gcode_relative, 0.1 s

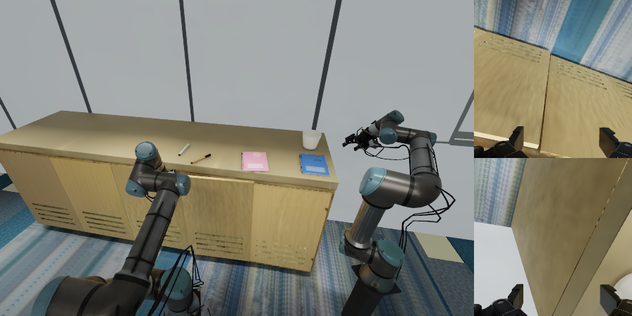R 546 -534 43, 48 34 -81, -1 92 38, 88. L 372 531 31, 51 -2 -86, -1 100 -2, 88. Camera -566 325 719, 84 -13 -52, -15 -99 1

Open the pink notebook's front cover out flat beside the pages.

T1 G91 G1 X-2.1 Y36.7 Z3.4 A2.2 B1.3 C0.5 S87.6
